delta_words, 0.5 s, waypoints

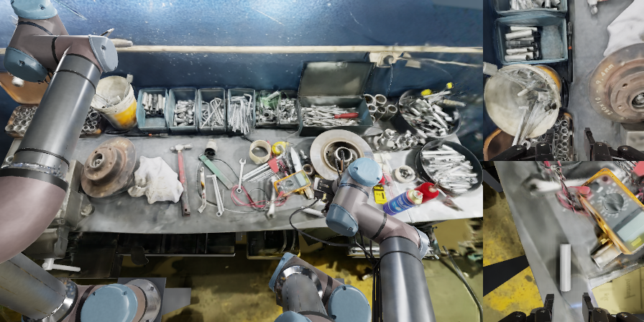R 322 870 261, 0 100 0, 29 0 96, 34. L -518 651 597, -19 98 10, 0 11 -99, 36. Camera 973, 2 89 45, 100 -2 0

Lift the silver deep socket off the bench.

R down 88 near 1 tipaway 0 open 1 L tipaway 0 close 1
